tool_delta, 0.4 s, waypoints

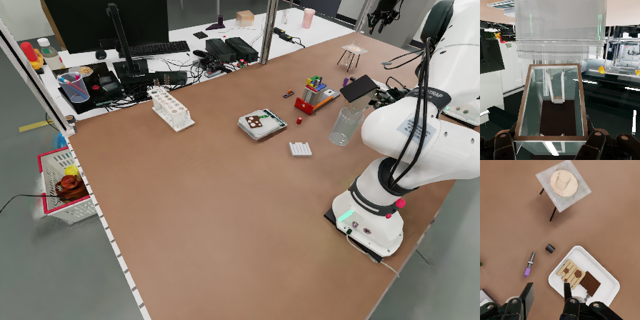R 719 362 1242, 22 93 28, 97 -23 -1, 39. L 532 451 764, -98 -10 -20, 19 5 -98, 67. Camera 672, 6 75 66, 100 -8 0

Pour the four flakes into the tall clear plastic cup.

R500500500500500500501 L505504501500496504460
